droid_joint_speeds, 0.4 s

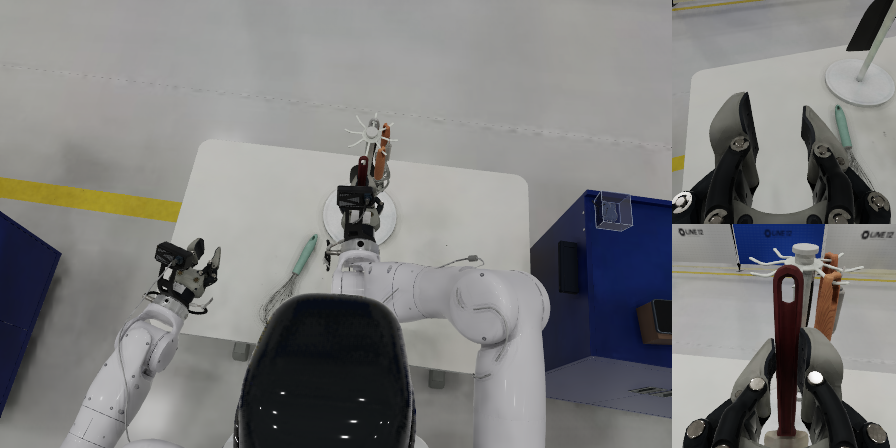R joints -146 91 127 -94 93 37 -76, 593 -30 373, 100 2 1, 2 -100 2, 18. L joints 99 -43 -91 -115 47 -3 -5, 463 296 260, 93 -34 -17, -34 -94 0, 35. Camera 78 -8 1292, 41 3 -91, 7 -100 0

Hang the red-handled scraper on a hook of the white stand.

[-0.06, 0.01, -0.04, 0.12, -0.06, -0.06, 0.05, 1.00, 0.00, 0.00, 0.00, 0.00, 0.00, 0.00, 0.00, 0.68]
